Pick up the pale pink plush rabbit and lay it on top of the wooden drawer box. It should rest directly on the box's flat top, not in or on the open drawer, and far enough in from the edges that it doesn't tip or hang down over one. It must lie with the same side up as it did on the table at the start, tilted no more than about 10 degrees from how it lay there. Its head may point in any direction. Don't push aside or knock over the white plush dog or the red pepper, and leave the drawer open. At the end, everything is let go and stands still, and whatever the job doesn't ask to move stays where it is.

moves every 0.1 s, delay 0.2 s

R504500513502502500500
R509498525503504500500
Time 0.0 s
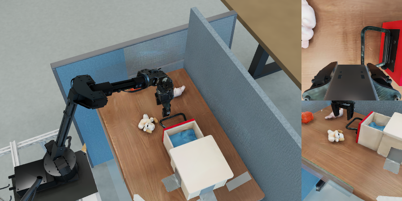C555 R509725399507599493467509594056

R513500543505505500500
R514503557505505500500
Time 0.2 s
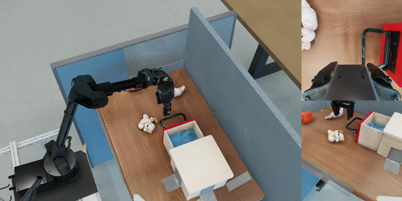C555 R511724402508600496470506595056

R512510554504505501500
R508516546504504501500
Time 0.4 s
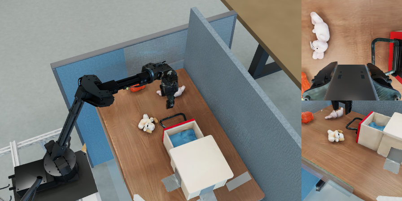C555 R514724410508600499474503597056

R505519530503503501500
R503519519502502501500
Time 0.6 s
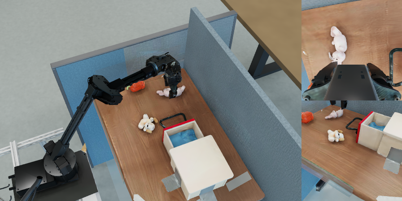C555 R517725421508600503478499598056

R501510509
R500503503
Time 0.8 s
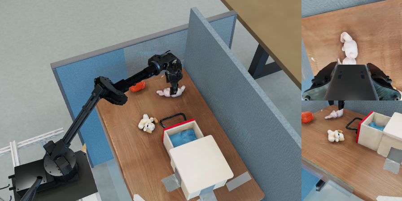C555 R518729427507600506480496598056

hold
R500497501
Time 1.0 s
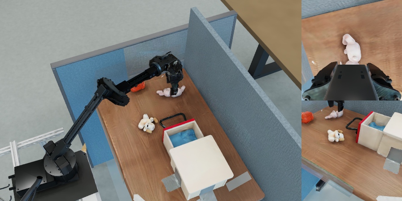C555 R518731427507600506481496598056

R499498501
R500498501
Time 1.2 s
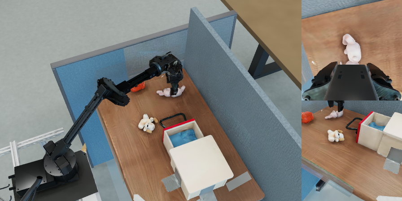C555 R518731427507600506481496598056

hold
hold
